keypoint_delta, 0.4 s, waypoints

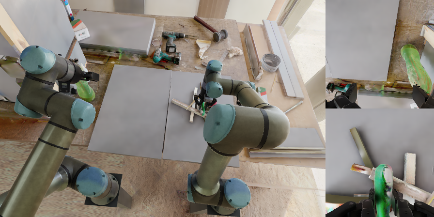R 269 1002 603, -2 98 -19, -99 0 12, 29. L -312 647 525, 5 86 50, -100 2 6, 88. Camera 1151, 2 86 51, 100 -2 0

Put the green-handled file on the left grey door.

R491449500471501505528501498
